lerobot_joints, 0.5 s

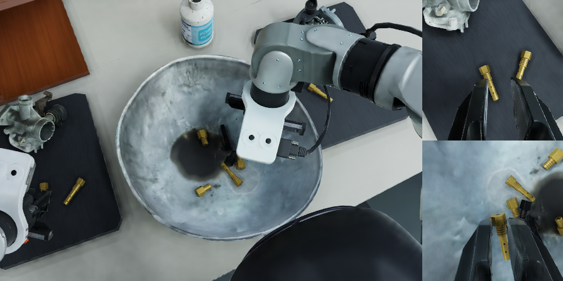R joints -100 -50 104 24 31 -28 76, 274 -92 74, -28 19 -94, 58 82 -1, 13. L joints -41 74 -25 -6 -57 55 -23, 328 216 71, 52 -31 -79, -57 -82 -5, 18. Camera 83 60 690, 34 -14 -93, -38 -93 0
{"right_j1.pos": -100.3, "right_j2.pos": -50.0, "right_j3.pos": 104.1, "right_j4.pos": 23.9, "right_j5.pos": 31.3, "right_j6.pos": -28.2, "right_j7.pos": 76.0, "right_grip.pos": 16, "left_j1.pos": -41.0, "left_j2.pos": 74.1, "left_j3.pos": -24.7, "left_j4.pos": -6.3, "left_j5.pos": -56.9, "left_j6.pos": 54.7, "left_j7.pos": -22.7, "left_grip.pos": 22}

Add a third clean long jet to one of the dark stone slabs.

{"right_j1.pos": -106.0, "right_j2.pos": -56.8, "right_j3.pos": 103.8, "right_j4.pos": 19.0, "right_j5.pos": 37.0, "right_j6.pos": -17.5, "right_j7.pos": 78.5, "right_grip.pos": 0, "left_j1.pos": -52.0, "left_j2.pos": 77.7, "left_j3.pos": -32.8, "left_j4.pos": -8.4, "left_j5.pos": -44.4, "left_j6.pos": 47.3, "left_j7.pos": -43.5, "left_grip.pos": 22}
